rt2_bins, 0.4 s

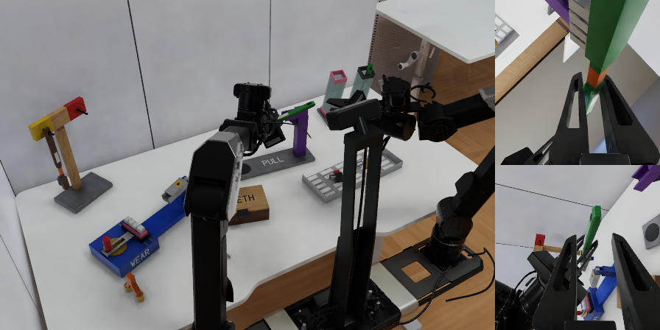R 269 -137 267, 94 29 -17, -4 -39 -92, 29. L 343 -30 221, 51 -75 -43, 71 8 70, 15. Camera -504 504 922, 68 -36 -65, -48 -88 -1

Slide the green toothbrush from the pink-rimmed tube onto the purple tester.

0 128 128 128 128 128 128 178 164 154 115 164 124 134 255
